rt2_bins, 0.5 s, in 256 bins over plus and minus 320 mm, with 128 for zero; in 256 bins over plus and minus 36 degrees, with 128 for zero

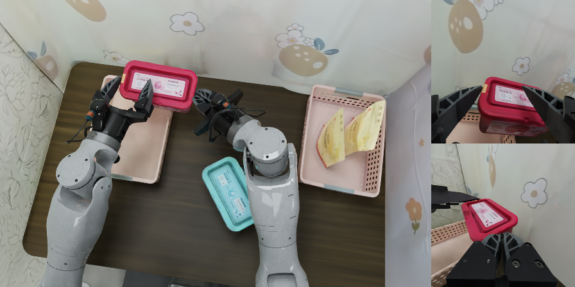R 522 59 191, 55 77 -32, 81 -59 0, 0. L 513 210 224, 98 -12 -15, -7 -96 27, 79. Camera 202 -51 954, 26 5 -96, 19 -98 0

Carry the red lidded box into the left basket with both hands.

0 126 158 112 118 133 147 255 124 158 112 130 139 148 1
